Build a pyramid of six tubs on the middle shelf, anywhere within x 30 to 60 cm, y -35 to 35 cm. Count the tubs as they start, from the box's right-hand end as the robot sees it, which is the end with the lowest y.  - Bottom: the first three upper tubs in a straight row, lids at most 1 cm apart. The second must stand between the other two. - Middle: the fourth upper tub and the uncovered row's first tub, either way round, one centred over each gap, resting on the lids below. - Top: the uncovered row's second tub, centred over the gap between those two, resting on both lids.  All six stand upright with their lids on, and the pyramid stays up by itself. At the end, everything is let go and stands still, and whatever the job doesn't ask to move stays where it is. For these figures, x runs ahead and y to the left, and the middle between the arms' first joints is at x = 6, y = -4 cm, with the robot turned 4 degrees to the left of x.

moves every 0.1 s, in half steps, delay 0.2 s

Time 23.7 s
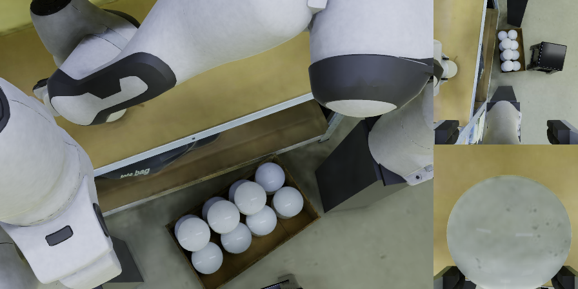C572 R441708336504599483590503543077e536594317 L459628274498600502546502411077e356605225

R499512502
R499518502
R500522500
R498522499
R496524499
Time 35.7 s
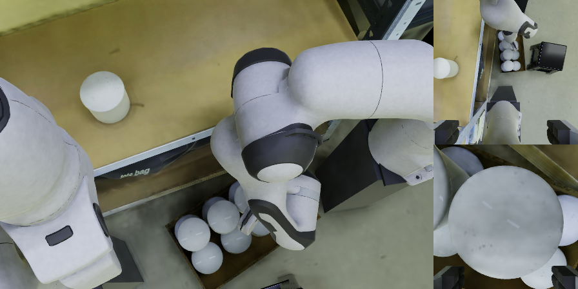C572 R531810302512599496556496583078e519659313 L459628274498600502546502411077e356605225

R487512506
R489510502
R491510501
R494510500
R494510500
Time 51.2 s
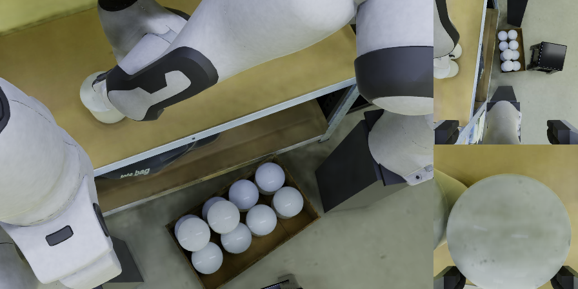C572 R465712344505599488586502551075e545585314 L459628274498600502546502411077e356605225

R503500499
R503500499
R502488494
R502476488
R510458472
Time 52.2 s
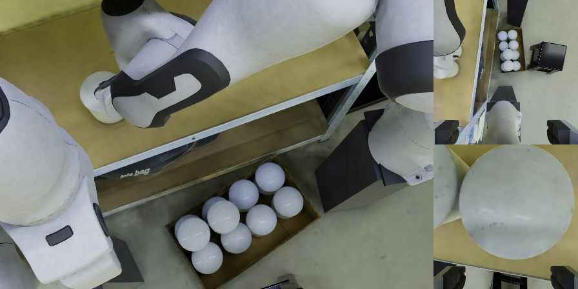C572 R468708337505599485585504552076e549582313 L459628274498600502546502411077e356605225

R529532430496500505500
R529544430497500508500
R521534448500498506500
R521538452500498506500
R519544452500496506500
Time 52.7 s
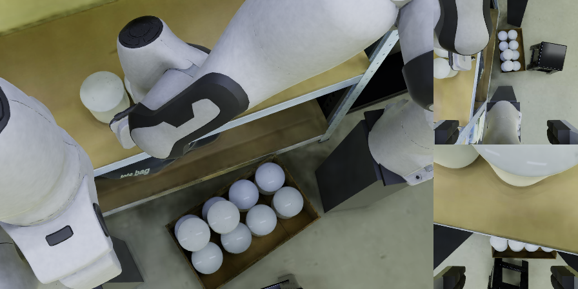C572 R475713322506598480584506554076e552580311 L459628274498600502546502411077e356605225

R524552445500496506500
R517546457502496505500
R521550459505496504482
R523552459505496504482
R528558452503496503491
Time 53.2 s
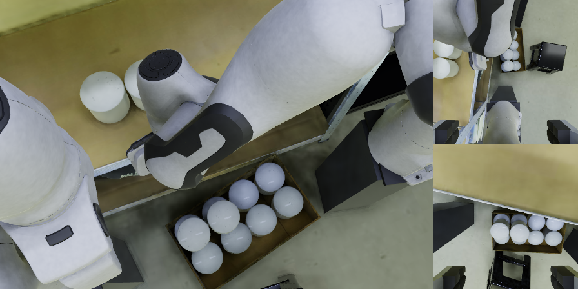C572 R481721311506597477582509556072e550582308 L459628274498600502546502411077e356605225

R520548462503496503511
R520556469505496504500
R520564473505494504500
R525574471505492504500
R518564479506494502500
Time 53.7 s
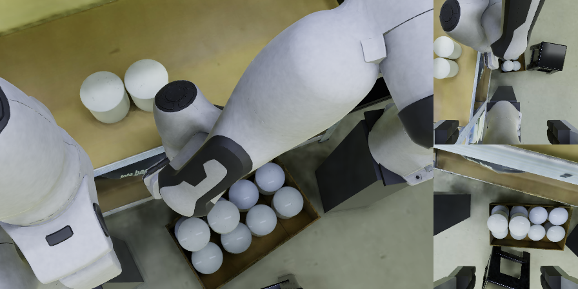C572 R488730302507597476581509558058e547585304 L459628274498600502546502411077e356605225

R515572486506494502500
R512578489506492502500
R510588489506490502500
R500576494505492504500
R501582492505492504521
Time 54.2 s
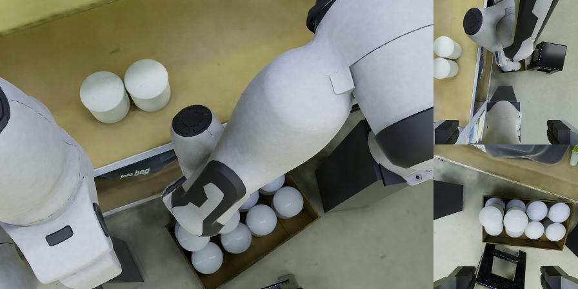C572 R495741297510597477578507562058e542592302 L459628274498600502546502411077e356605225

R503586492505490504521
R506594489506488502513
R500580494507490505500
R503584491507490505500
R507586486507488505500
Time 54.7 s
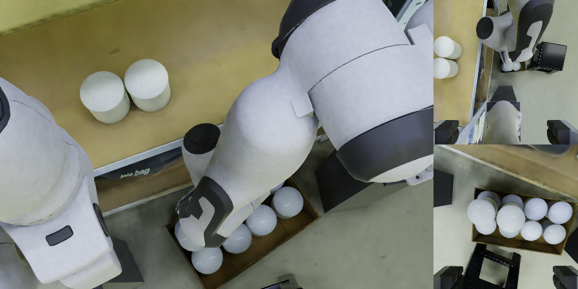C572 R501755295513597479574505567079e534601300 L459628274498600502546502411077e356605225

R513592481507486505500
R505578485507488505500
R508582484509488505500e470582483
R509586482508486507500
R512592479508484507500
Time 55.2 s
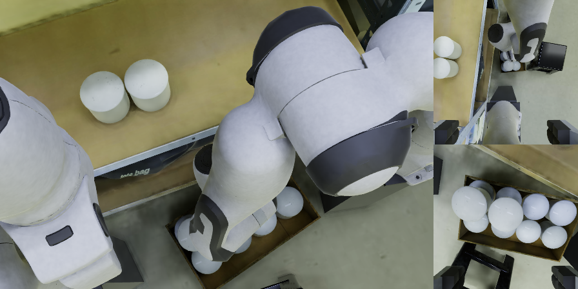C572 R508768292515597483568502573078e528613299 L459628274498600502546502411077e356605225

R506578483508488507500
R503586486506490506500
R500592489506492506500
R498598489506492506500
R492582493506494506500
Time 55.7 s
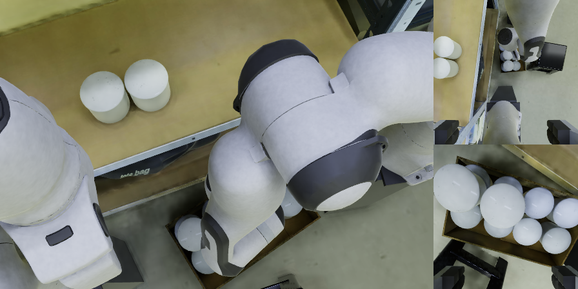C572 R514780288517598487562500579078e525625297 L459628274498600502546502411077e356605225

R487578495506496506500
R482572498504498508500
R478566496504498508500e493572502
R478560496504498508500
R479550499504498508500
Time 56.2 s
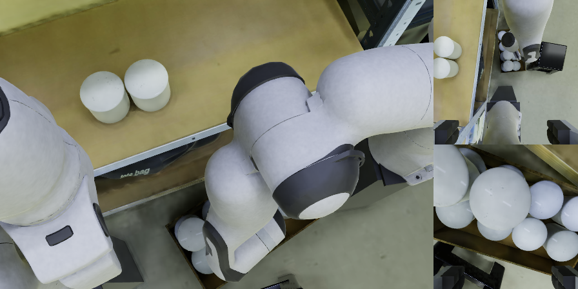C572 R517792286517598488559499581078e523637296 L459628274498600502546502411077e356605225

R476544502504498508500
R476538502504498508500
R476536502504498508500
R476534502504496508500
R478534503504496508500
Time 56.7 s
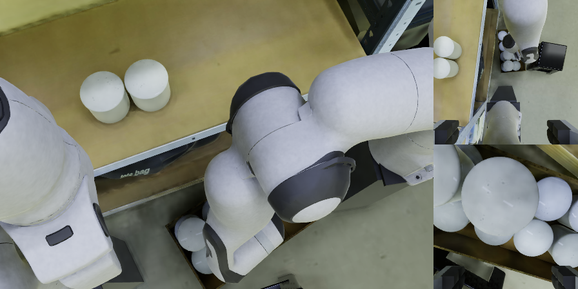C572 R517799286517598489560499580078e522644296 L459628274498600502546502411077e356605225

R478532503504496508500
R478528503504496508500
R478522503504496508500
R478516503504496508500
R476514502504496508500
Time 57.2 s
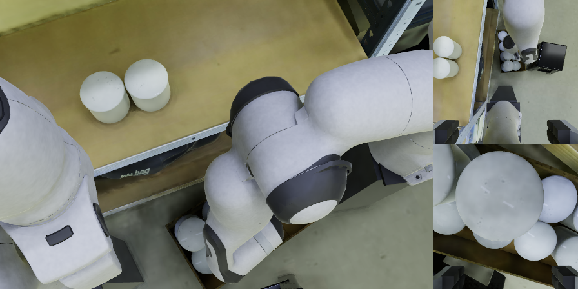C572 R517802286517598489560499580078e522648296 L459628274498600502546502411077e356605225

R478512503502498507500
R478512503502498507500
R482512502e500514500
R489510502e501510496
R493506502
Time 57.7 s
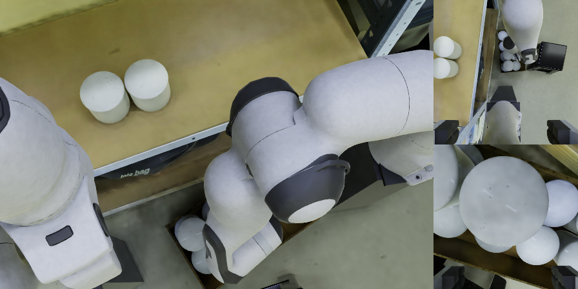C572 R515803286515598489559500581078e522649296 L459628274498600502546502411077e356605225

hold
hold
R501496503
R502496501
R502496501
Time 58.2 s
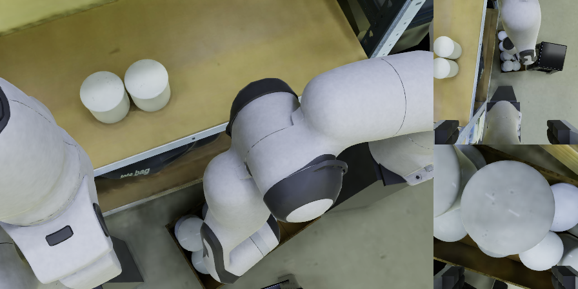C572 R514804286514598489559501581078e522651297 L459628274498600502546502411077e356605225

R501496498
R501496498
R499496497
R499496497
R498496499
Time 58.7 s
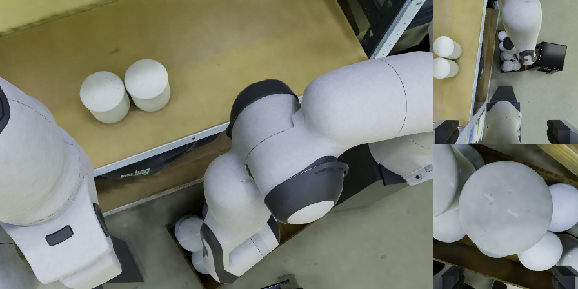C572 R514804286514599490559500581078e522651296 L459628274498600502546502411077e356605225

R500496500
R500496500
R500496500
hold
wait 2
R504498499
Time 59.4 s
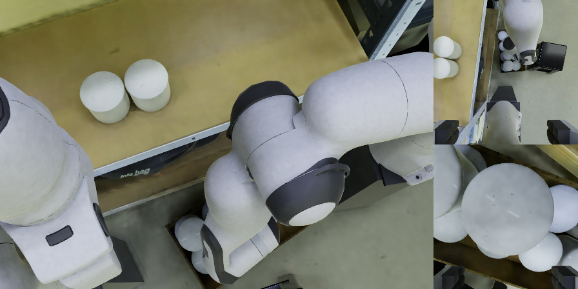C572 R514804286513599490558500581078e522651296 L459628274498600502546502411077e356605225

R504498499
R504506499e503504492
R504514499
R502528501
R498540499
R497540497
R497544497
R497544497503496503500
